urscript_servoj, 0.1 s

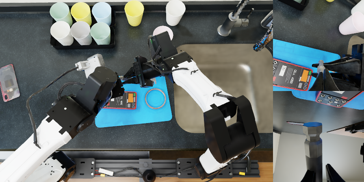R joints 24 103 69 -28 -59 111, 301 40 148, -13 88 -46, -97 -22 -14, 14. L joints -39 68 56 -35 -13 -52, 283 64 209, 65 -26 -72, 13 -89 44, 3. Camera 55 -14 887, 26 1 -96, 0 -100 -1
servoj([0.4107, 1.8026, 1.1961, -0.4836, -1.0332, 1.9435]) # right
rq_move(219) # right
servoj([-0.6890, 1.1893, 0.9841, -0.6135, -0.2224, -0.8995]) # left
rq_move(247) # left

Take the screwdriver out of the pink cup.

servoj([0.4100, 1.7959, 1.1888, -0.4748, -1.0407, 1.9485]) # right
rq_move(255) # right
rq_move(143) # left
